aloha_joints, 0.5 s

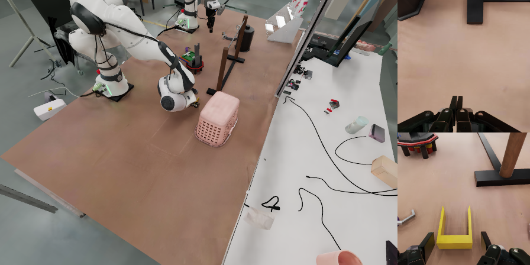R joints -34 34 30 -129 54 138 -145, 492 -391 30, -1 77 -64, 100 2 0, 70. L joints -29 -14 -14 -156 7 148 -54, 319 262 166, 14 2 -99, 10 -99 -1, 4. Camera 861 -1149 871, -22 54 -81, 89 44 6
[-0.514, -0.239, -0.245, -2.731, 0.117, 2.577, -0.936, 0.04, -0.590, 0.601, 0.527, -2.248, 0.935, 2.403, -2.537, 0.79]

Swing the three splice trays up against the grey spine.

[-0.541, -0.138, -0.362, -2.678, 0.293, 2.587, -1.023, 0.00, -0.607, 0.496, 0.556, -2.316, 0.958, 2.369, -2.513, 0.79]
